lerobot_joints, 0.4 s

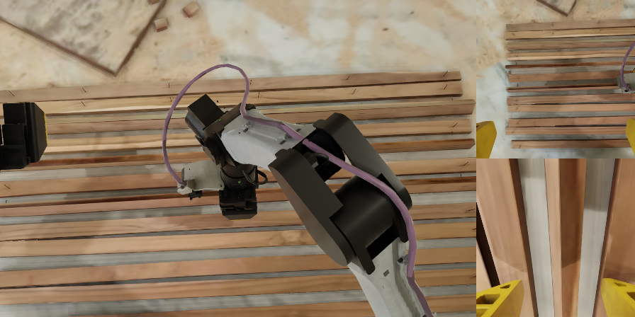R joints 36 133 81 -44 -4 -54, 294 -3 32, -12 0 -99, 99 1 -12, 58. L joints 12 78 97 -83 5 11, 276 278 419, 46 0 -89, 0 -100 -1, 94. Camera 55 10 922, 33 -2 -94, -5 -100 0
{"right_j1.pos": 36.4, "right_j2.pos": 133.5, "right_j3.pos": 81.4, "right_j4.pos": -43.8, "right_j5.pos": -4.1, "right_j6.pos": -54.0, "right_grip.pos": 61, "left_j1.pos": 11.9, "left_j2.pos": 77.5, "left_j3.pos": 97.4, "left_j4.pos": -83.3, "left_j5.pos": 5.3, "left_j6.pos": 11.0, "left_grip.pos": 100}

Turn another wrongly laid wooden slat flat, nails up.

{"right_j1.pos": 36.4, "right_j2.pos": 133.9, "right_j3.pos": 81.4, "right_j4.pos": -43.8, "right_j5.pos": -3.9, "right_j6.pos": -53.1, "right_grip.pos": 42, "left_j1.pos": 11.9, "left_j2.pos": 77.5, "left_j3.pos": 97.4, "left_j4.pos": -83.3, "left_j5.pos": 5.3, "left_j6.pos": 11.0, "left_grip.pos": 100}
